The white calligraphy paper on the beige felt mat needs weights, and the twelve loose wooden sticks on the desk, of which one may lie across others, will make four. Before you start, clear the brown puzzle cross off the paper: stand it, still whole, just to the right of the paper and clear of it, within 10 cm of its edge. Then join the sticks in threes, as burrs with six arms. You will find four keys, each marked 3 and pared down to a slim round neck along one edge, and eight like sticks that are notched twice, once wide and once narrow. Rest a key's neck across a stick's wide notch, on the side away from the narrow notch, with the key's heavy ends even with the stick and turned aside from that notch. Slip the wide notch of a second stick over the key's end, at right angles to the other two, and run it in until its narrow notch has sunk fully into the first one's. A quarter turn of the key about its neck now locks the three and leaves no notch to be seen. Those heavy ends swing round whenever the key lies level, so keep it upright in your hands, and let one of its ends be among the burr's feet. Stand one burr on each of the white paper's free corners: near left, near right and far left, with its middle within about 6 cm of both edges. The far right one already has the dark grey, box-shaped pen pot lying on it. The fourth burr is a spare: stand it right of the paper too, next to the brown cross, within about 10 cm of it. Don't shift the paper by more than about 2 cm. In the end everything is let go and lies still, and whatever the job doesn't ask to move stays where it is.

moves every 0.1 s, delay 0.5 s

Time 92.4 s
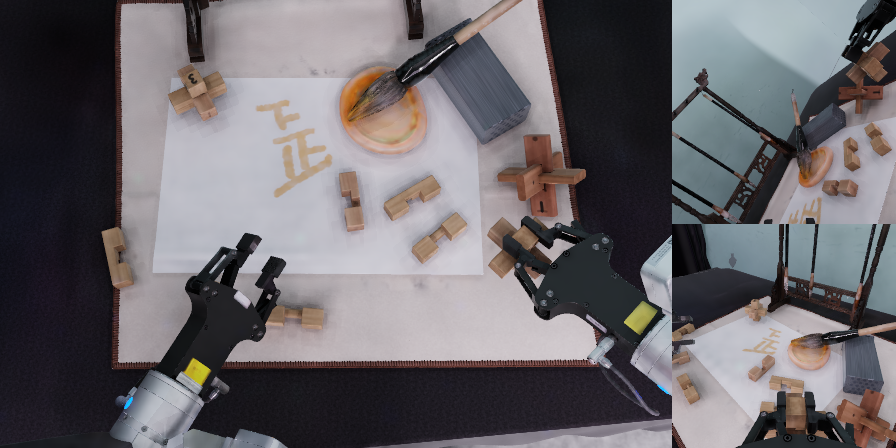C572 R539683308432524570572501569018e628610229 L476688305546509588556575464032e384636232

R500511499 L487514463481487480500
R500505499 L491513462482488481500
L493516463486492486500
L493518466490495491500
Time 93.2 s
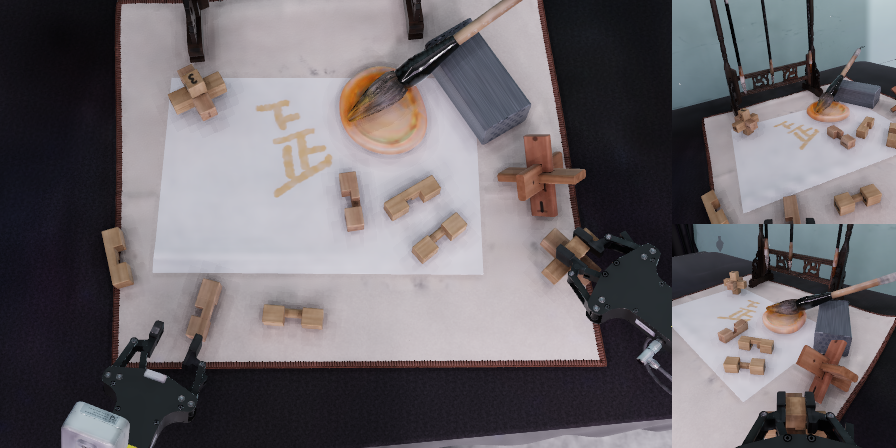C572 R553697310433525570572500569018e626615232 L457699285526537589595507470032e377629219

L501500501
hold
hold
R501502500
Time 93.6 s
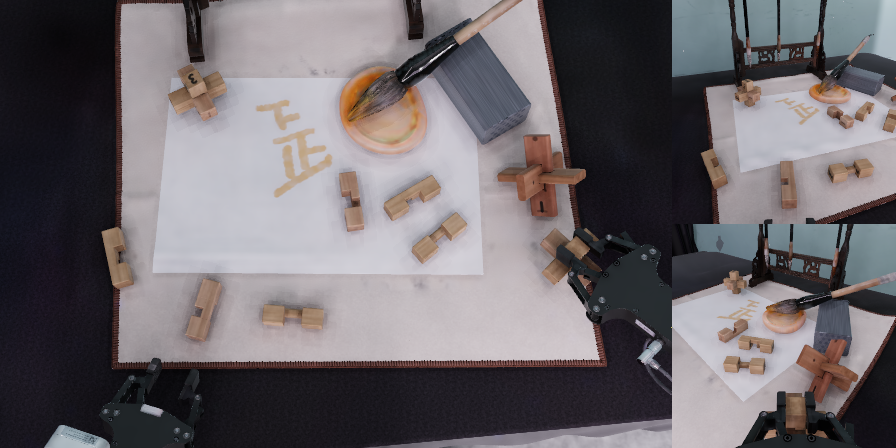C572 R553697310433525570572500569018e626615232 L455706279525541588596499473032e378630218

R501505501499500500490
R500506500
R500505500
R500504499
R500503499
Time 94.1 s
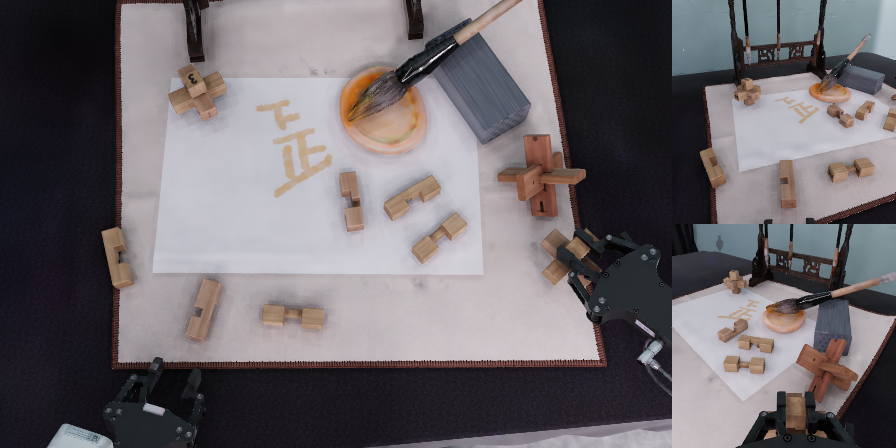C572 R553697310433525570573500569018e626615232 L456707279525541588596498473032e378631218

R499503500
R500503500
R500504500
R500505499
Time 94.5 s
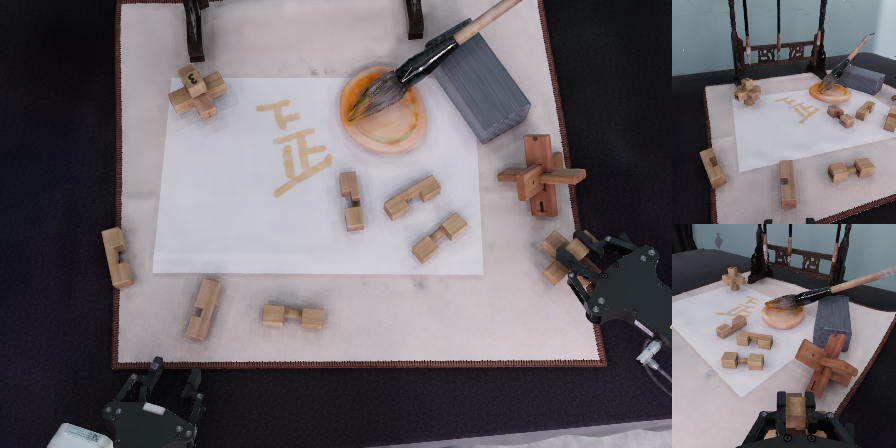C572 R553699310433525570573500569018e626616233 L456707279525541588596498473032e378631218

R500500500
R500500500500500500490
hold
hold
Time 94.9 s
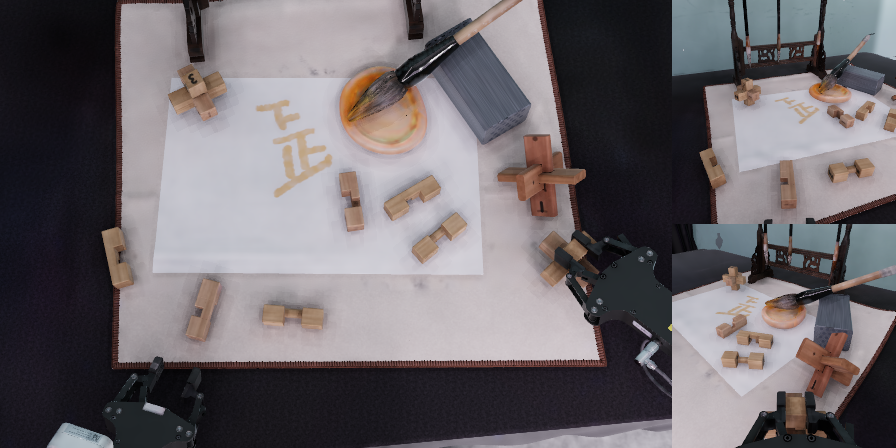C572 R553700310433525570572500569018e626617233 L456707279525541588596498473032e378631218

hold
hold
R500501500500500500516
R500501500500500500516
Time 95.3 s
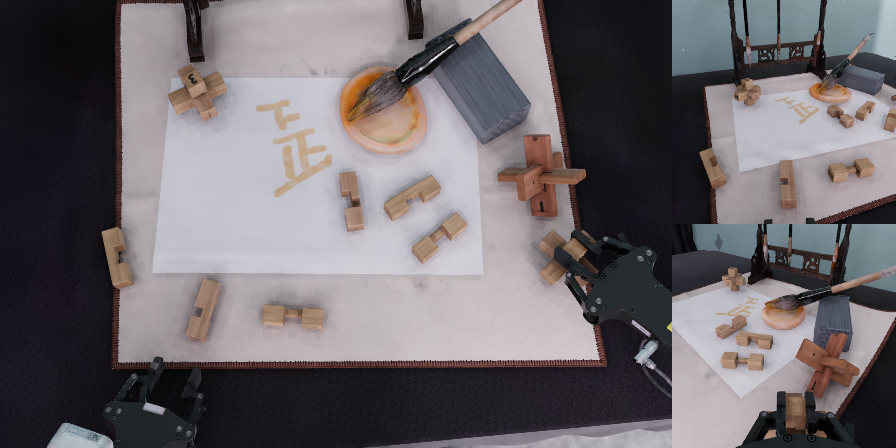C572 R553700310433524570573500569018e626617233 L456707279525541588596498473032e378631218

R500500499500500500513
hold
hold
hold
hold
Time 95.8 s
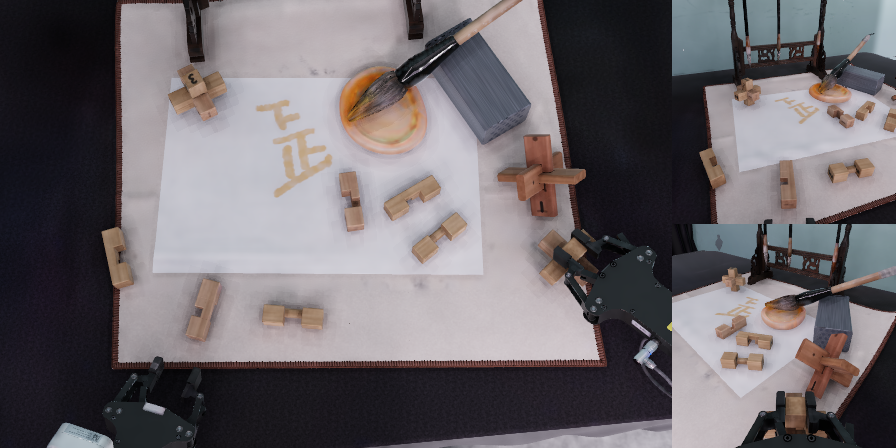C572 R553700310433524570573500569024e625617233 L456707279525541588596498473032e378631218

R504493497
R507487493
R501478492496500497500
R493472493493501494500
R474474504489502489538
R459484512483503484538
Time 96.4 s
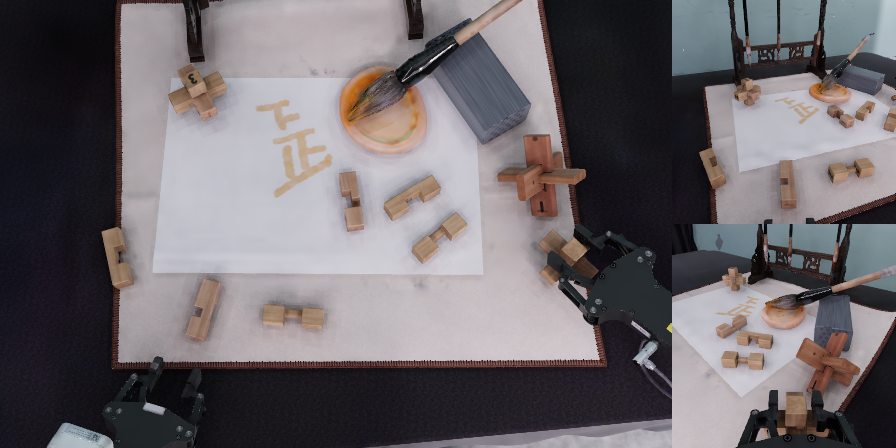C572 R553700310433524570573500569032e626616232 L456707279525541588596498473032e378631218

R449489511483502484526
R447496507484501484508
R452505503486500488500
R459510503490499491500
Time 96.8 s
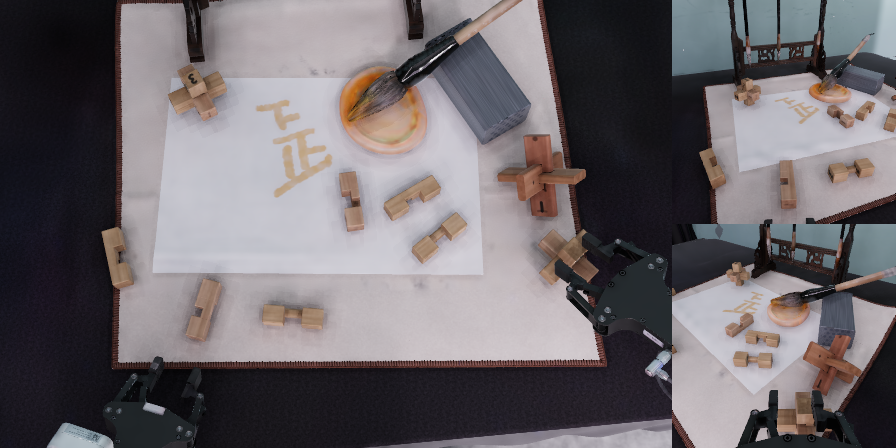C572 R552694306437537568574501568038e628609227 L456707279525541588596498473032e378631218

R475516505495499495500
R484516508
R495512505e495512504
R498505500e499507499
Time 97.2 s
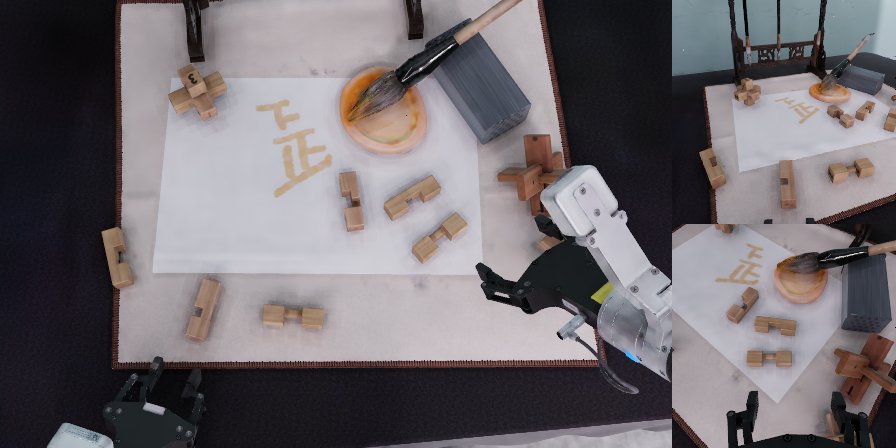C572 R536696308454569556578500563070e626611235 L456707279525541588596498473032e378631218

hold
hold
hold
R496506505 L503503507500499500500
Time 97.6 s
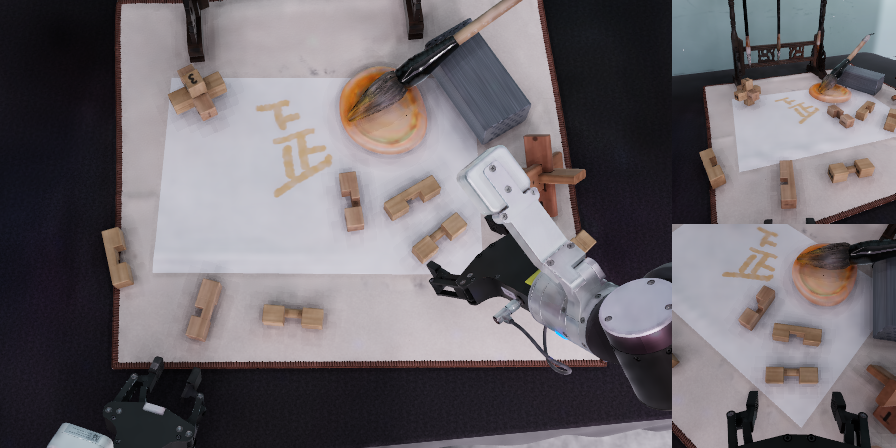C572 R527701310459575551577499563070e620618246 L456707279525541588596498473032e378631218

R492512510 L506506514500497499500
R490514511 L506507518
R490514510 L505508518
R492513508 L503506516
R492511507 L503505514
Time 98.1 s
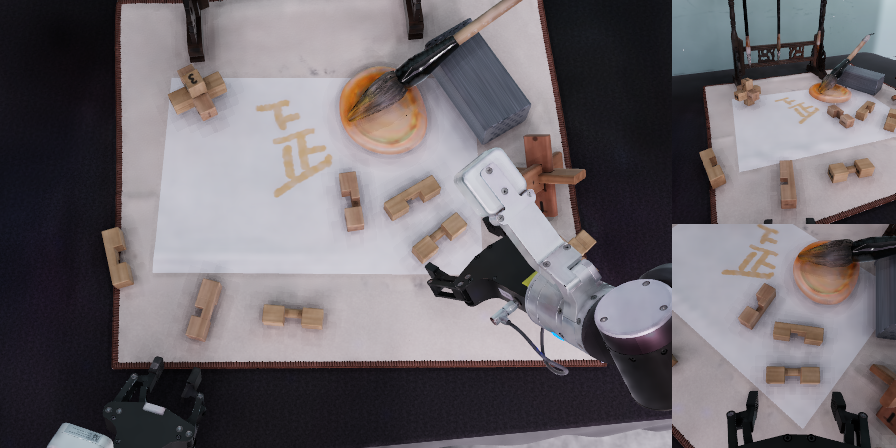C572 R527703311459575551578499563070e620620247 L456707280525541588596498474032e378631218

R494508505 L502504510
R496506503 L501503507
R498503501501500501460 L500502503500500501468
R499502500500500501460 L500501501500500501468
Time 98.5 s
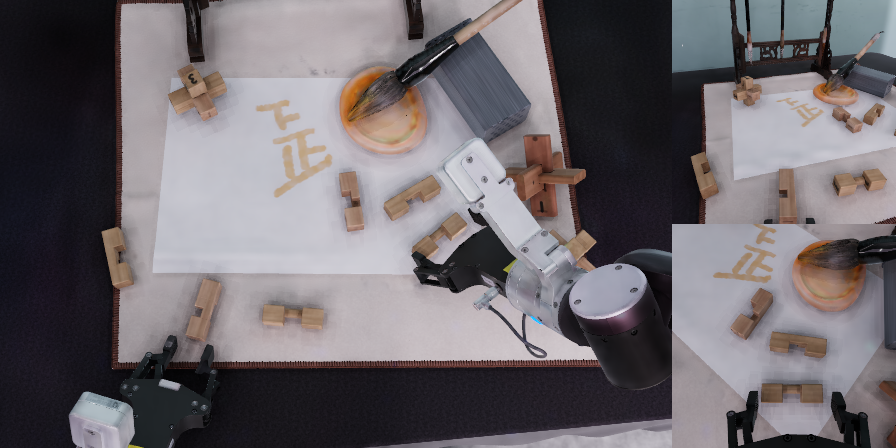C572 R524708315459575551578499563070e616624251 L458710286523541588597497476032e381636221

R499501499500499500460 L499500501500500500481
R500501499500500500460 L499500500500500500484
R500492499500500500460 L499492500500500500484
R500483499 L499484500500500500484
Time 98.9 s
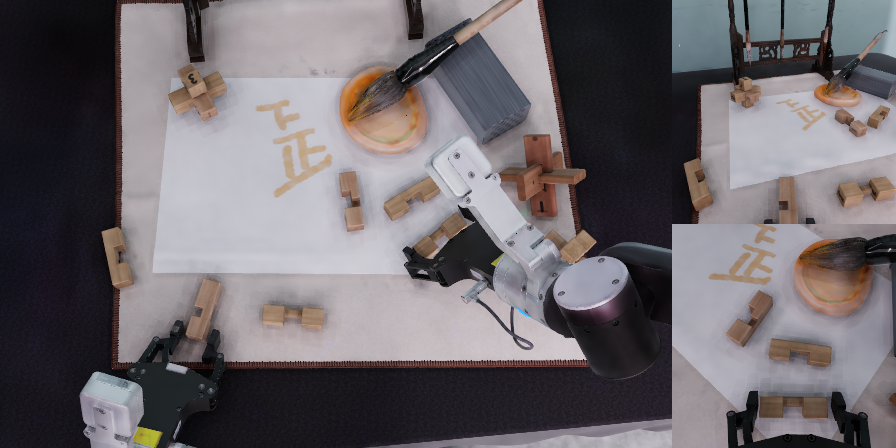C572 R522711317459575552578499563066e614626253 L459711290523541588597497476026e382637222

R493470504498500504490 L499474504504502504490
R486462508497500508490 L500468507507504509490
R477463513494499516490 L502470511512507516490
R470469514489499524490 L504474513516510521490
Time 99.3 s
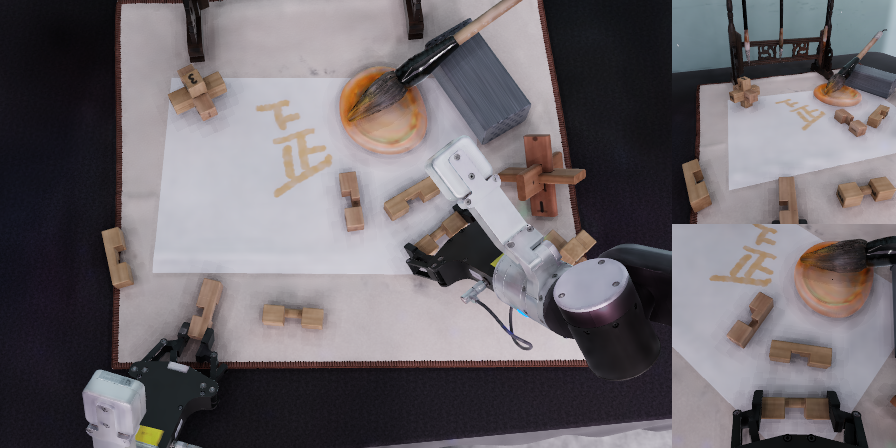C572 R521711317458575551577500563061e614626253 L459711290523541588597498475017e382637222

R470474517487500527490 L504479514518511524490
R468476517487500528490 L504479515519511525490
R467478516487500528490e486519508 L505480516519511525490
R466480514486499528490e482524509 L506480516519511524490e499497501
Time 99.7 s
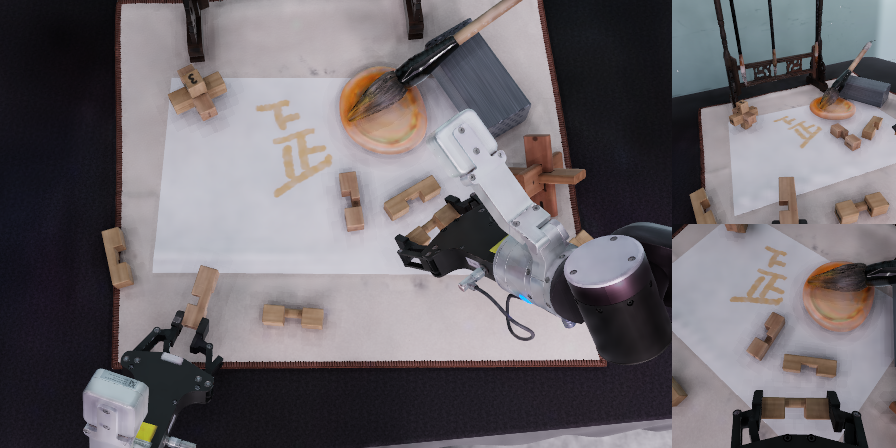C572 R517700316450574546576511564061e615624253 L460700292524537590595510471017e380633222

R465481513485499529490 L506481517518512525490e498495501
R466482514485500528490 L504482517518511525490
R465482513485500528490 L503480518519511525490
R465481512485499529490 L504480518519511525490
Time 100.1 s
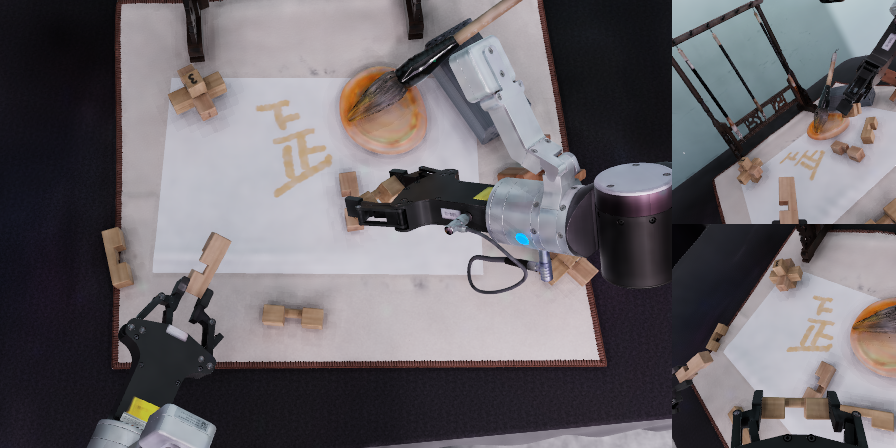C572 R503689322423556532562552558061e613625255 L462690298529521593579551464017e379632224

R466482511486499527490 L503481517518510524490
R467483511487499525490 L503482516517510523490
R468482508490499519490 L502484515514508519490
R469482506493500512490 L501485514512506515490
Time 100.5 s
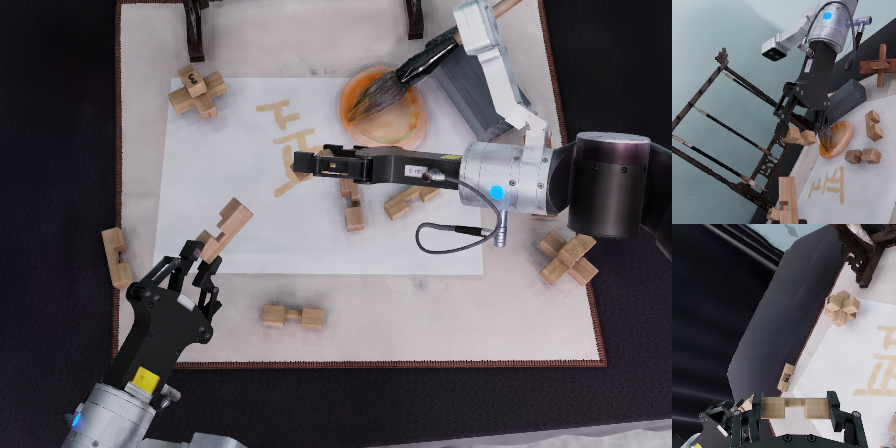C572 R488679327405524522532585543061e604635260 L466682304540508591548583472017e379630226

R486486496497500506490 L502486512508504509490
R501495487 L502488512504502505490
R507501492e508505491 L501492507
R503500498e502504495 L500496502
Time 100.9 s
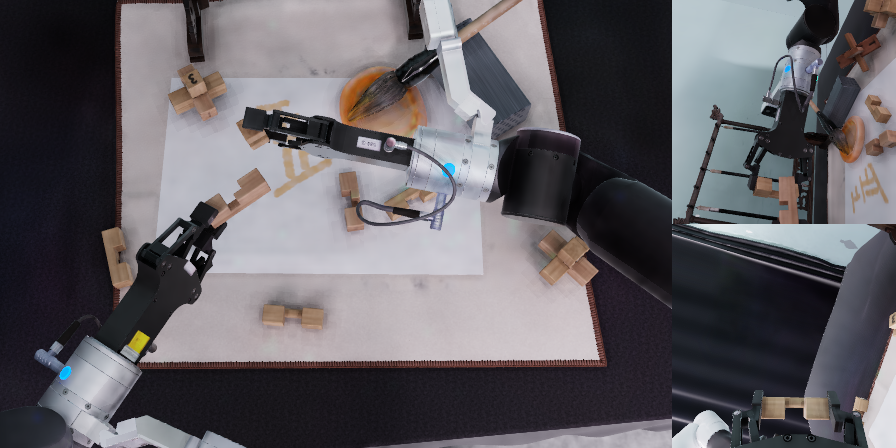C572 R475671331402491519496597525061e590645264 L468674310553501585513599491017e377625228

hold
hold
hold
hold
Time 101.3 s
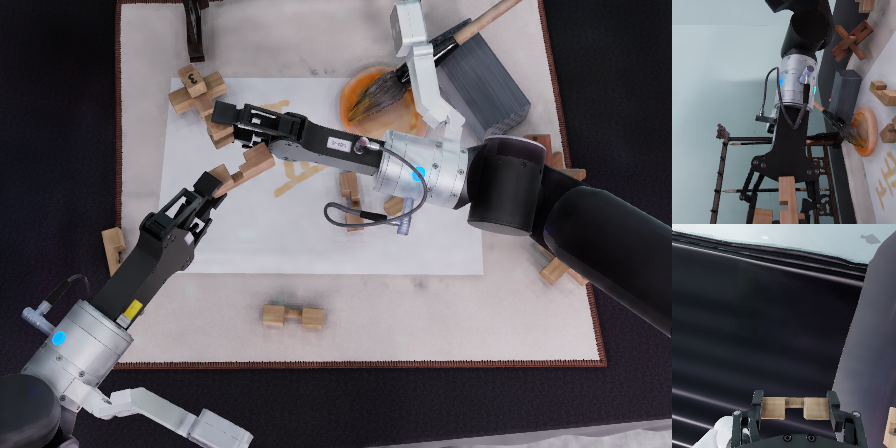C572 R470667329403484519488597521061e586648264 L469669315557500582500600500017e377623230

R502500499
R504500497
R506500496500500499490
R506500496
R505500496
R504501496
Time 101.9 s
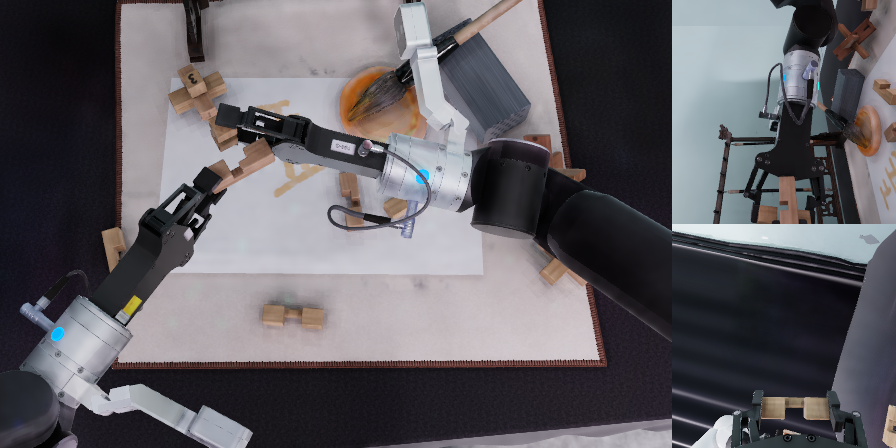C572 R471667328403484519488597521061e587648263 L469668315557500582500600500017e377622230

R503501497
R503501497
R502502498
R501504500
